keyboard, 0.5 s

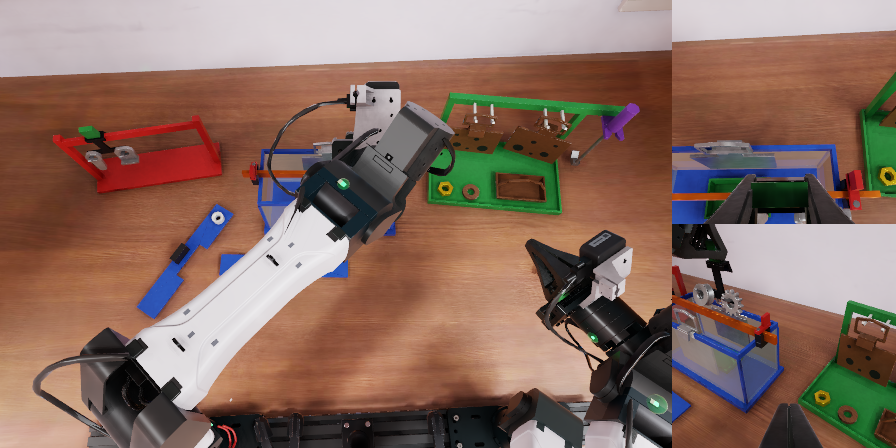R 259 545 172, -52 21 83, 85 0 53, 0. L 45 537 329, 1 63 78, 100 -1 -1, 22. Camera 797, 0 94 35, 100 0 0

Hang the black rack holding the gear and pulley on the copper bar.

L> a3 f59 w5 j1 x22
